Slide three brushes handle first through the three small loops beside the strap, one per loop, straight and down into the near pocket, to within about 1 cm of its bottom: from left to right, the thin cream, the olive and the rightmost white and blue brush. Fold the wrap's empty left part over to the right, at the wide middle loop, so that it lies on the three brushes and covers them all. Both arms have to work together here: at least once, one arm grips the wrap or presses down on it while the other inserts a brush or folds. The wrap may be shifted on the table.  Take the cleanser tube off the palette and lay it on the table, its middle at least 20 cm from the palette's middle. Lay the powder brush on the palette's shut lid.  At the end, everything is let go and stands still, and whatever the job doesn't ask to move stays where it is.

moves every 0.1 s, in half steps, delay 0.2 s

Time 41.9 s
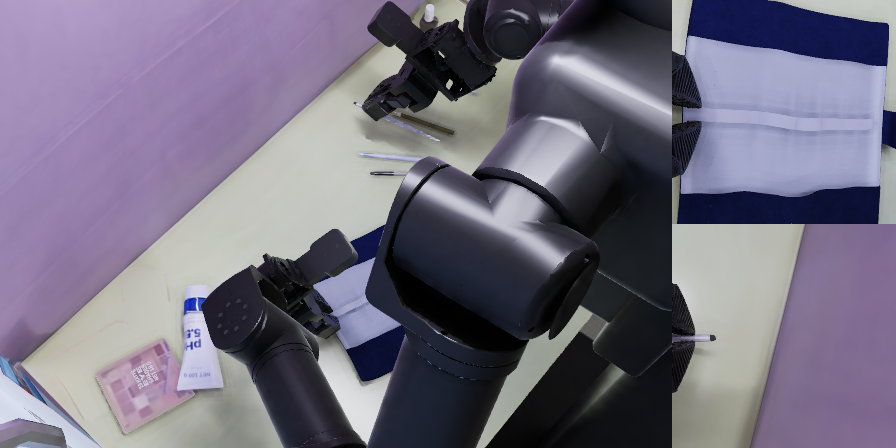C562 R508786454446581525546503589005e619705425 L497802368537590522551499414011e509702286

R434482430497520520496e475508490 L500504496
R450486429495524516496e475508490 L500504496
R468494430491528511496e473508488 L500504496
R484500431490530507496e475508488 L500504496
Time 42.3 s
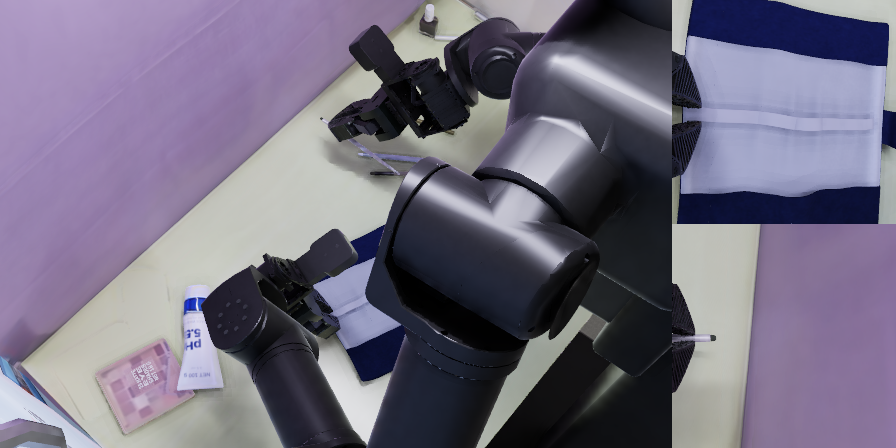C562 R496783442441573534560511580005e615707423 L497802368537590522551499414011e509702286

R502506436490530501496e475506490 L500504496
R516512439490528497496e477506490 L500504496
R526516446490526495496e480504493 L500504496
R531518452490524493496e482504493 L500504496
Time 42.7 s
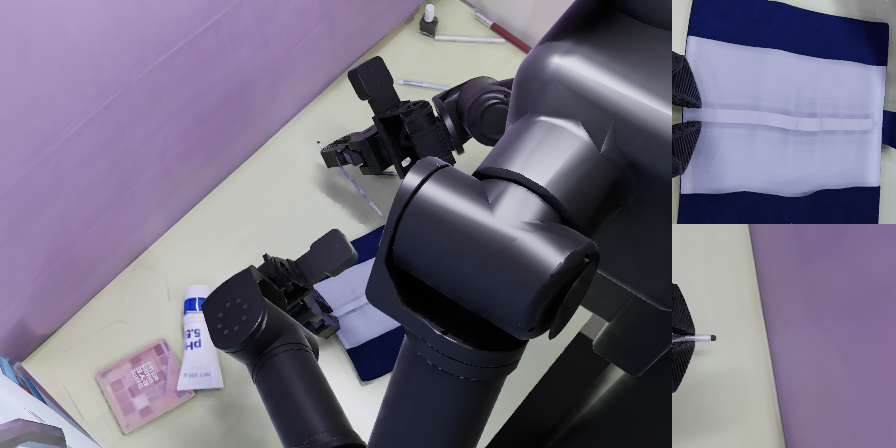C562 R498784430449575542577517562005e611708421 L497802368537590522551499414011e509702286

R529516462492520493496e484504495 L500504496
R522510471494514494496e488502495 L500504496
R511504481496508496496e492502497 L500504496
R501500492e496500500 L500504496
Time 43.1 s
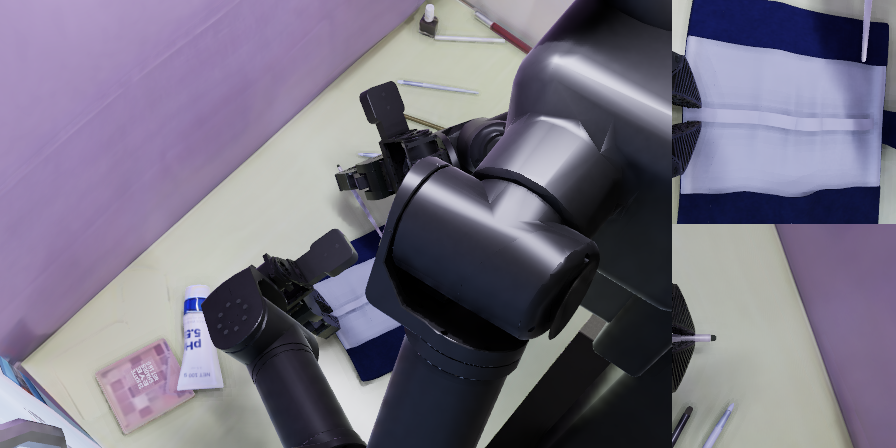C562 R505788422461581544586515548005e608709419 L497802368537590522551499414011e509702286

R496498498 L500504496
R494498500 L500504496
R494498500 L500504496
R494496500 L500504496
